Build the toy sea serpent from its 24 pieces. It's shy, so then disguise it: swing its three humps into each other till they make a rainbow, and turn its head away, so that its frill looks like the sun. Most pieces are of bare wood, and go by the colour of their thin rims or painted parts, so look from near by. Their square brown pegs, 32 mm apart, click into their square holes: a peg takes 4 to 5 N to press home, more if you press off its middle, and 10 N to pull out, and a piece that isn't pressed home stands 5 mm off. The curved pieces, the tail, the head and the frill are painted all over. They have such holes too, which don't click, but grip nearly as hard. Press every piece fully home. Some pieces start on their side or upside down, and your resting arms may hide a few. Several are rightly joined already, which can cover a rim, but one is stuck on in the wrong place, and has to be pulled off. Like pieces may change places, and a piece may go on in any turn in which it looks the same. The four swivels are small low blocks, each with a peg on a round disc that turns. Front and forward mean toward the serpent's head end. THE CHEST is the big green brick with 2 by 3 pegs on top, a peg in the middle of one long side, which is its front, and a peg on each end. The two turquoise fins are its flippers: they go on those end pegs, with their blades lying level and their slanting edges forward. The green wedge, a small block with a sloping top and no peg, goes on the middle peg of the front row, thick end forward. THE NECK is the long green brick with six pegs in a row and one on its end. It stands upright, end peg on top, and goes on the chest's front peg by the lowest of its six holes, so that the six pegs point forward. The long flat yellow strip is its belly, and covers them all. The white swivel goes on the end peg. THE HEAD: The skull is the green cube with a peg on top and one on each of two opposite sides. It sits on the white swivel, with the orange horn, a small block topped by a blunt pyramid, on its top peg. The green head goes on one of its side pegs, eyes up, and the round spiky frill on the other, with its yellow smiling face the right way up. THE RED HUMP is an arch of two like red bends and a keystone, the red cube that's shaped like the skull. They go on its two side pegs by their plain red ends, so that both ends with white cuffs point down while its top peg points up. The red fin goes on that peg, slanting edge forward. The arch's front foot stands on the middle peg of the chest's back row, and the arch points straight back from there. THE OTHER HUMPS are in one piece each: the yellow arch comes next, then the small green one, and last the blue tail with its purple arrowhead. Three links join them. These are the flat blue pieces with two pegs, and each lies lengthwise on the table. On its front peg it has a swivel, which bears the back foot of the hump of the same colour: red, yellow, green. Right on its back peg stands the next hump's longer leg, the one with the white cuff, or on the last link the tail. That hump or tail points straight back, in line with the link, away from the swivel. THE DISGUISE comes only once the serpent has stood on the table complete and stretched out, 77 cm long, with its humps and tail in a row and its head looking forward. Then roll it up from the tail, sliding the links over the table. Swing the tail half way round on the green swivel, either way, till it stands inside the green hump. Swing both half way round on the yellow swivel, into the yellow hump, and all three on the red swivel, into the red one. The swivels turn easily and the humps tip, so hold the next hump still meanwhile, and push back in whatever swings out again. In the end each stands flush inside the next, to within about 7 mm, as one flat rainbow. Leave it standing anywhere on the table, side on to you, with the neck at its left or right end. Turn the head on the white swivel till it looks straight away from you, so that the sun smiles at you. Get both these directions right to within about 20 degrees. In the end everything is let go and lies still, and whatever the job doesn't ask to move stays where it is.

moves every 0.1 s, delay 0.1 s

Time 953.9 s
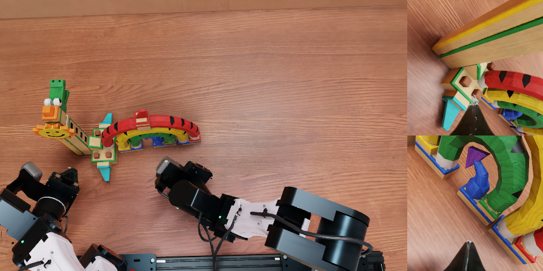C571 R479719307455551574561457567000 L420707299511559580551428547000

L489528513488496485500
L491528512489497487500
L494524507490497490500
L498520504493497493500
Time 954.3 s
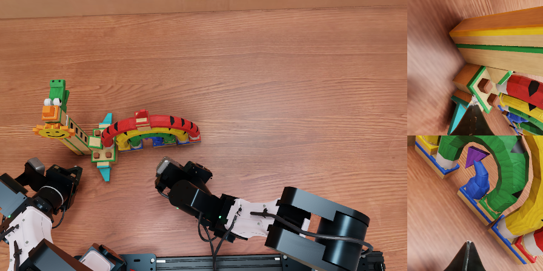C571 R479719307455551574561457567000 L419719303525567570534427559000

L501515504495497497500
L503515503495497497500
L504515501495497497500
L504515498495497497500
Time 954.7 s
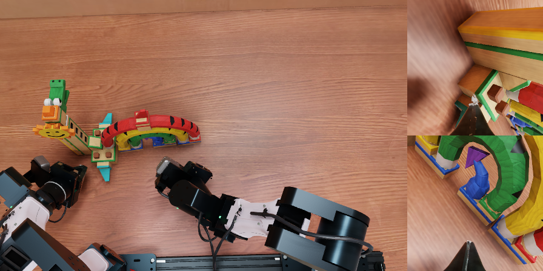C571 R479719307455551574561457567000 L420723305528568568531427561000

L504513497496497498500
L504513496496497498500
L506514496495497498500
L506513494495498498500
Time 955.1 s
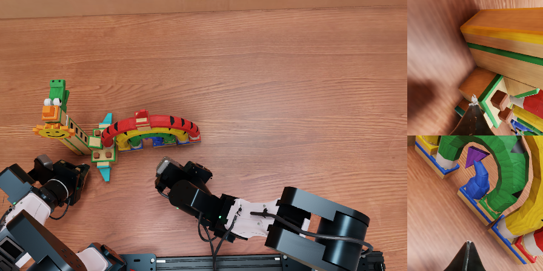C571 R479719307455551574561457567000 L421725307529569567529427562000

L503510494496497499500
L500507494497497500500
L500506495498498501500
L501506494498498501500
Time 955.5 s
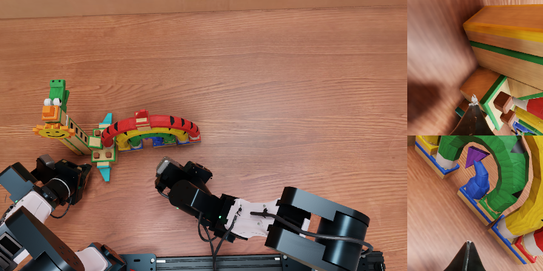C571 R479719307455551574561457567000 L422726307530569566528428563000

L501506494498498501500
L501506494498498501500
L501506494498498501500
L501506494498498501500
L501505495
L500503497
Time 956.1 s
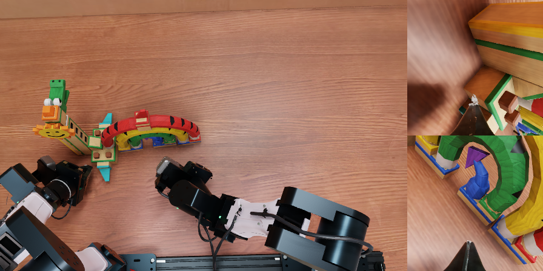C571 R479719307455551574561457567000 L422727306529570565528429565000

hold
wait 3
L503499500500501499500
L506499501
L506499501500502498500
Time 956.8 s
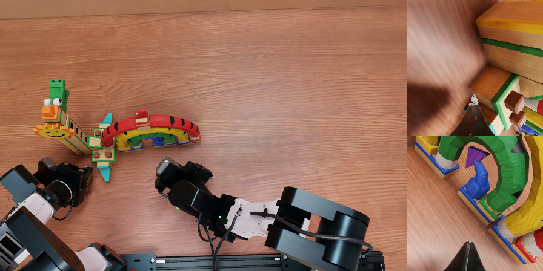C571 R479719307455551574561457567000 L422727306529571565527429565000

L507499501500502498500
L507498501500502498500
L508498501500502497500
L507498500500502497500
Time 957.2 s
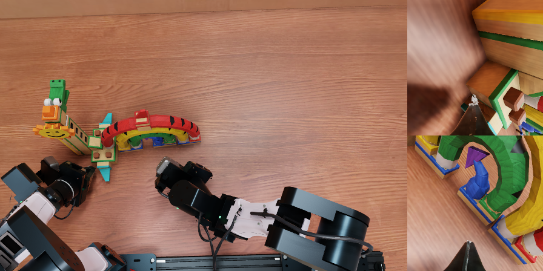C571 R479719307455551574561457567000 L424728306530571564528429565000

L507498500500502497500
L507498500500502497500
L506498501500502498500
L505498501
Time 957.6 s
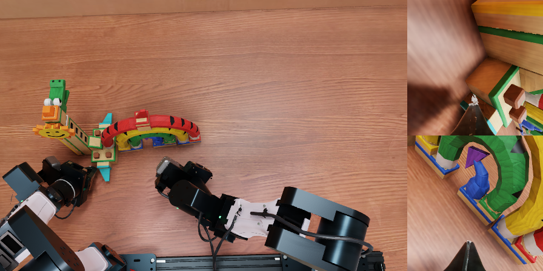C571 R479719307455551574561457567000 L425728306531571563528430565000

L505498501
L504497501
L504497501
L504497501
L504497501
L504497501
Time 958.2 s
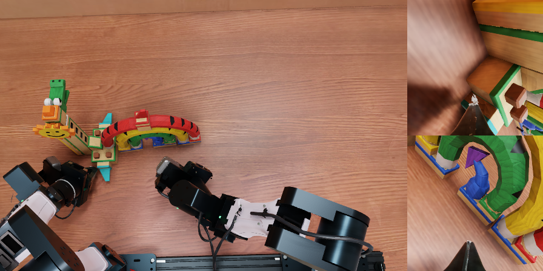C571 R479719307455551574561457567000 L425728305532571562528430566000

L503497502
L503497502
L503497502
L503497502
L503497502
L502497502
L501497502
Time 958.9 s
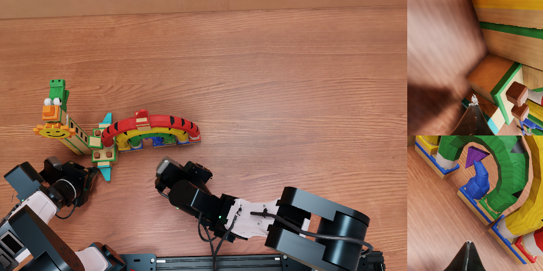C571 R479719307455551574561457567000 L426728305532571562528430566000

L501497502
L501498501
L502500500500500499500
L502499500
L503499500
L503499500
L502499500
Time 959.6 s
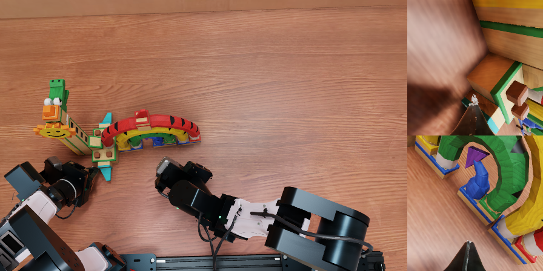C571 R479719307455551574561457567000 L426728306533571562528430566000

hold
hold
L491492497501501500500
L481485494502501501500
L466478493504501504500
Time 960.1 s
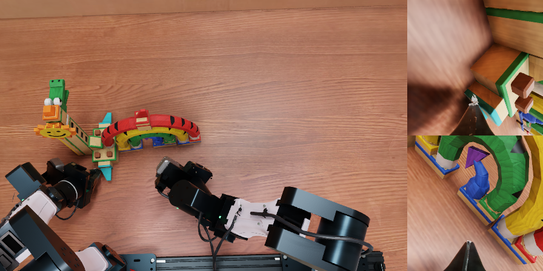C571 R479719307455551574561457567000 L427728303536572559525431568000

L458476495506501508500
L465481496506503509500
L470485495506504508500
L474488494504503506500
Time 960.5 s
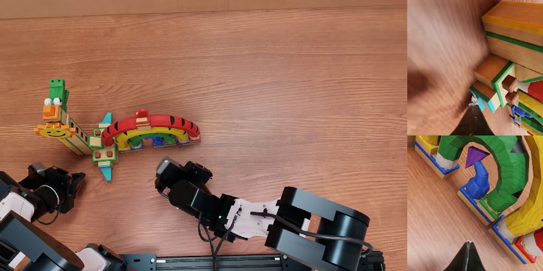C571 R479719307455551574561457567000 L419722300535571561524430568000

L475490495503502506500
L479492496503502505500
L481494496502502504500
L482496496502501504500
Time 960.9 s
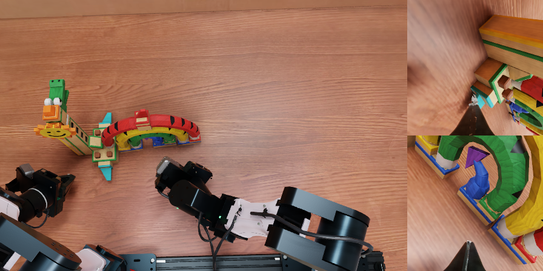C571 R479719307455551574561457567000 L414718298535571562526430566000

L483496497502501504500
L485497497501501503500
L490499498
L493502497500500501500
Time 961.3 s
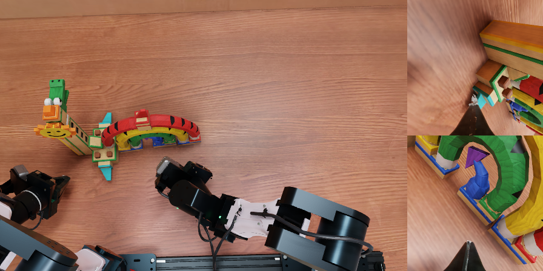C571 R479719307455551574561457567000 L412717297534571562527429565000

L494503498
L494503498
L494502498
L495502498
L494502498
L494502498
L494502498
L494502498
L494502498
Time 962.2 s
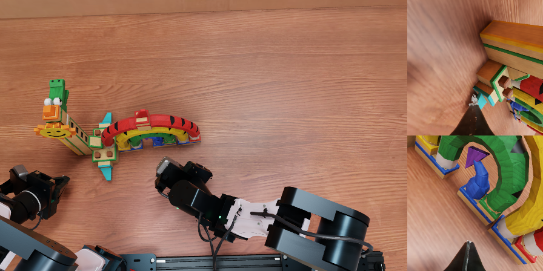C571 R479719307455551574561457567000 L412717297534571562528429565000

L495502499
L496501500
L496500500
L496499500
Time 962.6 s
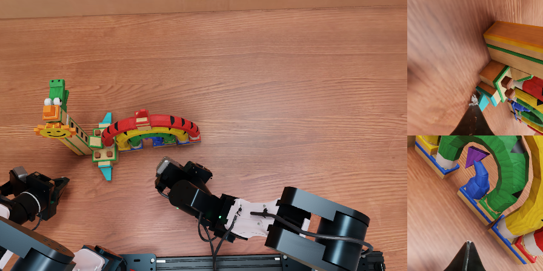C571 R479719307455551574561457567000 L411718296535571562527429565000

L496499500
L496499501
L497499501
L497499501
L497499501
L497499501
L497499501
L497500501
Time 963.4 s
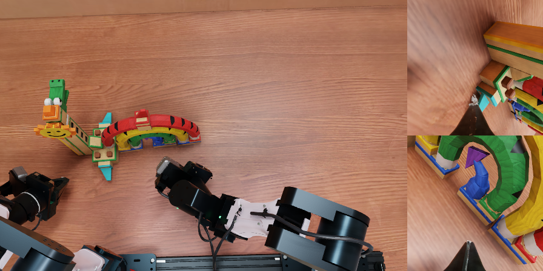C571 R479719307455551574561457567000 L411718296534570562527429565000

L498500500
hold
hold
R512492499501500501540 L494489496500500502540
R524484498501500501540 L490478492501500504540
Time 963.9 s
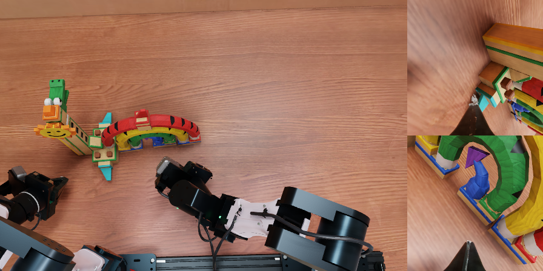C571 R479719307455551573561457567008 L411717296535570562527429565008

R535475498501500501540 L485468488502500506540
R539470501501500500521 L483463486503501507521
R524481502500499499513 L488477491502502506511
R508493502 L493493496501503505500
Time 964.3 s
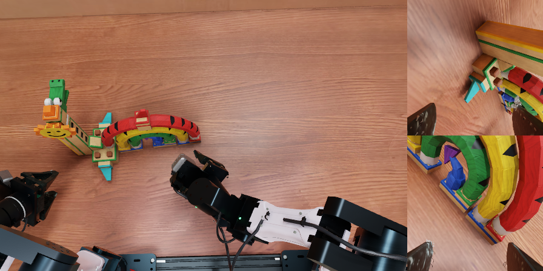C571 R490709307455549575563458565060 L407707292534570563525429566060

R499504501499498498500 L500502498500503502500
R500505501 L501503498
R500504501 L501503498
R500504501 L500502498
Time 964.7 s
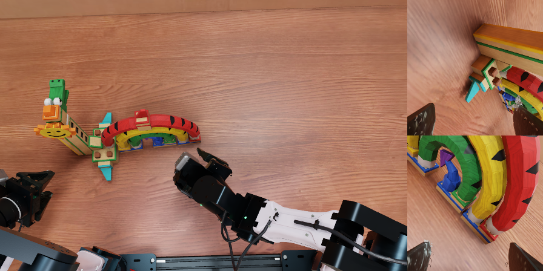C571 R490709307454549574562458566060 L407707292534570563527429565060

R501504502 L500502498
R501504502 L500502498
R501504502 L500502498
R501504502 L500502498
R501504501 L500502498
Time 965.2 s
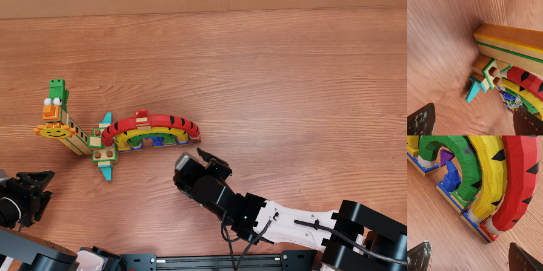C571 R490709307454549574562458566060 L407708292534570562528429565060

R500504501
R500504500
R500503500
R500504501
R500503501
R499503501
R499503500
R499503500
R499503500
R499503501
R500503500
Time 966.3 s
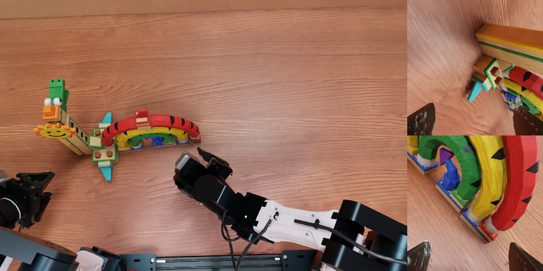C571 R490710307454550574562458567060 L406708291534571562528430565060

R499502501
hold
hold
hold
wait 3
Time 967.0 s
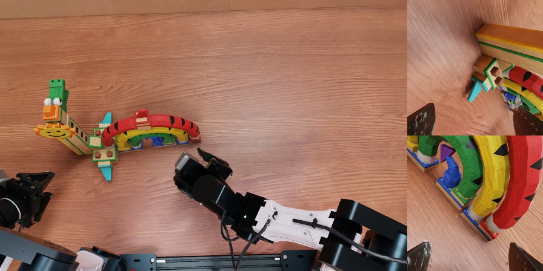C571 R490711307455550573561457567060 L406708291534571562528430565060

hold
R499498501
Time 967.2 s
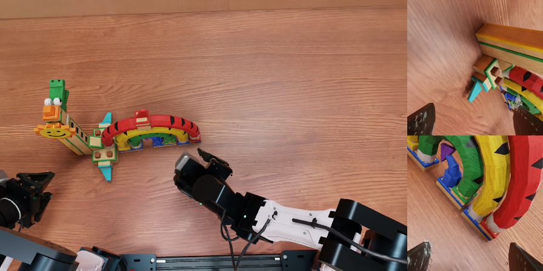C571 R490711307455550573561457567060 L406708291534571562528430565060

done
